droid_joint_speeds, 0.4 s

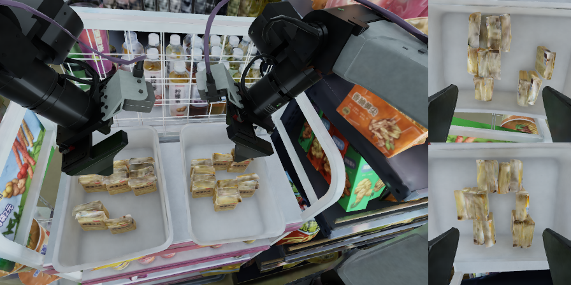R joints 15 94 89 -71 -29 -63, 305 -172 209, 9 53 -84, 99 -15 1, 87. L joints -30 109 107 -70 27 56, 328 63 205, 1 -53 -85, -100 0 -1, 87. Camera 61 -2 566, 54 -28 -80, -28 -95 15

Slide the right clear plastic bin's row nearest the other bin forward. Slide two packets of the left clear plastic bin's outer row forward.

[-0.01, 0.00, 0.00, 0.00, -0.02, -0.01, 0.00, 0.00, 0.00, 0.00, 0.01, 0.00, 0.00, 0.00]
